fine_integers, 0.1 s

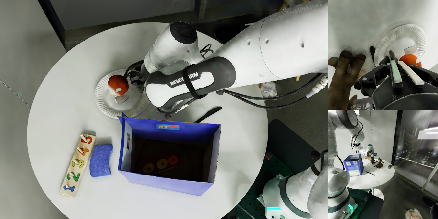R 615 139 79, 36 18 -91, 24 93 28, 7. Camera 210 384 805, 34 -30 -89, -66 -76 1
61466,13902,7853,4054,27510,3391,660

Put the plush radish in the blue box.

58397,14368,16803,5834,27904,3759,13
